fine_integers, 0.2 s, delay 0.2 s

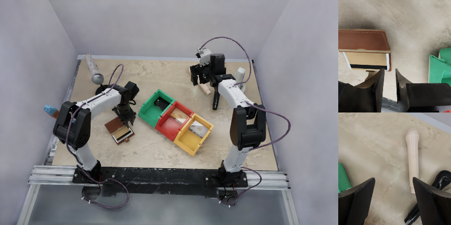R 490 -183 163, 73 39 -57, 48 -88 0, 74. L 258 173 47, 2 13 -99, 63 -78 -8, 18. Camera -164 -41 950, 48 1 -88, 2 -100 1
48970,-18288,16269,-25182,-6408,-13249,7380,25774,17268,4745,-28573,-10018,-994,1846

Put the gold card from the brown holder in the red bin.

57169,-20259,10418,-25084,-6767,-12723,7448,24799,17535,4696,-28221,-9998,-890,1828
